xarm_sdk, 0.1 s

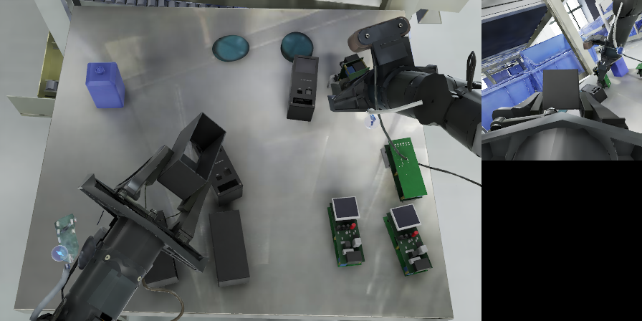R 423 -170 63, 61 24 -76, -35 94 1, 54. L 217 81 182, 88 -47 -2, -41 -74 -52, 40. Camera -4 20 712, 41 -1 -91, 1 -100 2
right.set_servo_cartesian([423.2, -169.9, 62.8, 179.5, 40.8, -159.6])
right.set_gripper_position(533)
left.set_servo_cartesian([217.5, 81.5, 182.3, -92.3, -58.4, -116.4])
left.set_gripper_position(399)

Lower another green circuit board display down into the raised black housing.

right.set_servo_cartesian([423.1, -166.7, 61.6, 179.9, 40.8, -158.8])
right.set_gripper_position(526)
left.set_servo_cartesian([217.5, 81.5, 182.3, -92.3, -58.3, -116.4])
left.set_gripper_position(0)
